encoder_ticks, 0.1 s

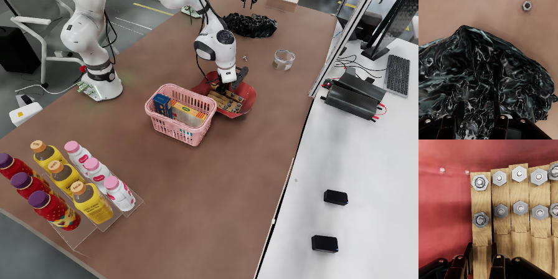R joints 22 27 -1 -117 29 148 5, 561 -264 58, 1 27 -96, -12 -95 -27, 27. L joints 112 40 -114 -154 46 124 33, 379 499 160, 0 0 -100, -96 -29 0, 44. Camera 847 -1137 852, -22 55 -80, 89 45 6
2295,2356,2040,714,2379,3727,2110,27,3317,2507,751,294,2572,3464,2428,44

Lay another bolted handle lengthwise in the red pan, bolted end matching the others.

2292,2369,2045,716,2387,3751,2099,0,3317,2507,751,294,2572,3464,2428,44
